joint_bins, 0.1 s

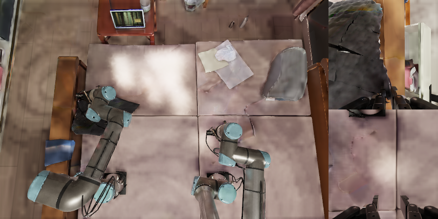R joints 80 -111 119 -97 -90 -10, 350 -296 253, 0 0 -100, 0 100 0, 40. L joints 72 -80 101 -94 -41 -23, 562 537 246, 4 78 -63, 3 63 78, 11. Camera 309 24 1387, 16 -1 -99, 0 -100 1

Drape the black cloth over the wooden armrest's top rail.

128 128 128 128 128 128 115 134 127 125 127 132 136 0
